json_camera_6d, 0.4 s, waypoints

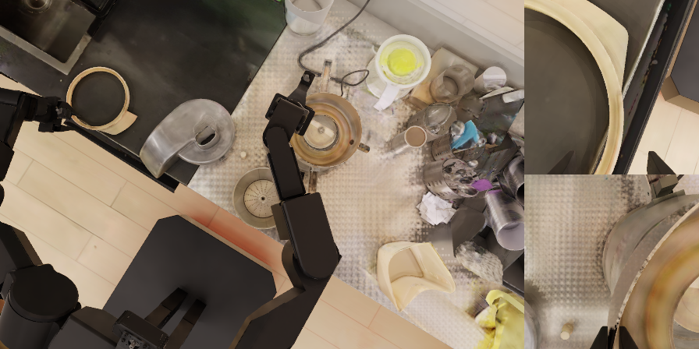R 76 -155 1139, 13 -18 98, 89 45 -3, 6. L -552 -155 1345, 58 17 80, -16 98 -10, 40. Camera 1392, 0 -9 -100
{"right": {"position": [0.076, -0.155, 1.139], "rotation": [0.432, -0.876, -0.215, 0.893, 0.449, -0.034], "gripper": 0.006}, "left": {"position": [-0.552, -0.155, 1.345], "rotation": [0.799, 0.071, -0.597, -0.158, 0.983, -0.095], "gripper": 0.040}}

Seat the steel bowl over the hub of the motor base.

{"right": {"position": [0.082, -0.167, 1.144], "rotation": [0.453, -0.862, -0.228, 0.880, 0.473, -0.038], "gripper": 0.000}, "left": {"position": [-0.552, -0.155, 1.345], "rotation": [0.799, 0.071, -0.597, -0.158, 0.983, -0.095], "gripper": 0.040}}
